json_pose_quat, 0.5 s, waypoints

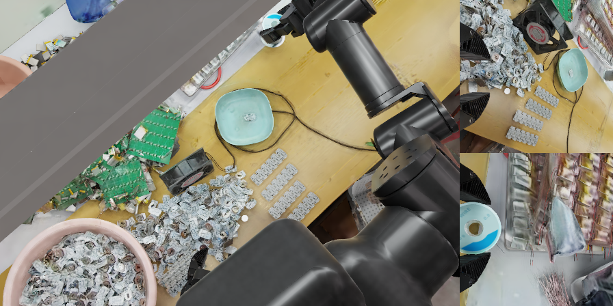R 485 -493 85, 48 8 -87, 14 -99 -1, 63. L 158 -1 139, 38 -59 -71, -84 -54 0, 42. Camera 119 -2 1168, 18 -17 -97, -68 -73 0
{"right": {"position": [0.485, -0.493, 0.085], "rotation": [0.023, -0.965, -0.065, -0.252], "gripper": 0.063}, "left": {"position": [0.158, -0.001, 0.139], "rotation": [0.182, 0.812, -0.442, 0.335], "gripper": 0.042}}

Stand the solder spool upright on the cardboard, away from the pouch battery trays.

{"right": {"position": [0.321, -0.503, 0.083], "rotation": [0.020, -0.964, -0.067, -0.257], "gripper": 0.051}, "left": {"position": [0.190, 0.110, 0.186], "rotation": [0.131, 0.866, -0.319, 0.362], "gripper": 0.043}}
